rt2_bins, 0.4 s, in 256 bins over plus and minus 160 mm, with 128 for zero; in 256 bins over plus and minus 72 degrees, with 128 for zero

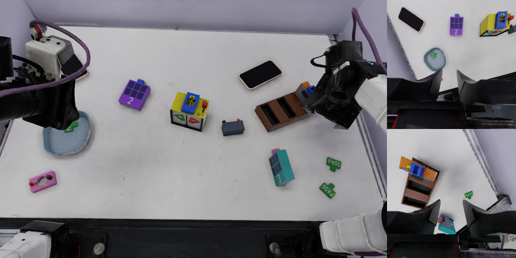R 324 -373 119, 28 -44 -85, -64 -75 18, 64. L 264 266 236, 62 -18 -77, -31 -95 -3, 42. Camera -2 8 698, 44 -3 -90, 0 -100 3

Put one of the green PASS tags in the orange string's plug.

0 91 79 107 160 152 154 107 128 128 128 128 128 128 142
